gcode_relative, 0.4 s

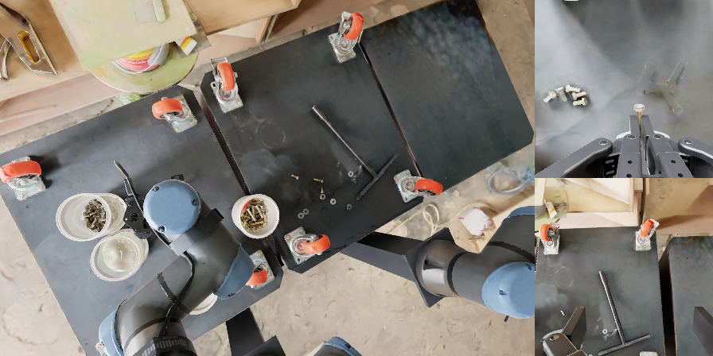R 370 -339 561, 50 2 -86, -1 -100 -3, 88. L 464 253 106, 0 0 -100, 98 -18 0, 5. Camera 456 212 829, -3 -23 -97, -43 -87 22

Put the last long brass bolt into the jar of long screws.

T2 G91 G1 X-37.3 Y-48.4 Z69.6 A0.0 B0.0 C0.0 S0.2
